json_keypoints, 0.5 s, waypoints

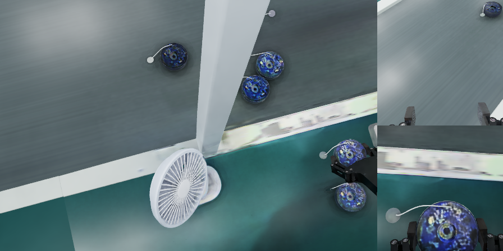R 328 -305 83, 57 26 -78, 43 -90 1, 65. L 259 425 210, 74 -32 -58, -40 -92 -1, 71. Camera 154 24 1054, 22 2 -98, 7 -100 0
{"right": {"points": [259.4, -335.9, 176.7, 309.5, -266.3, 82.7, 345.9, -342.7, 83.6]}, "left": {"points": [169.5, 463.8, 279.8, 240.6, 383.6, 209.4, 277.0, 466.5, 210.0]}}

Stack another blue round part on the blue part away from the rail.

{"right": {"points": [202.5, -352.8, 164.3, 250.3, -286.2, 69.3, 284.7, -350.7, 69.5]}}
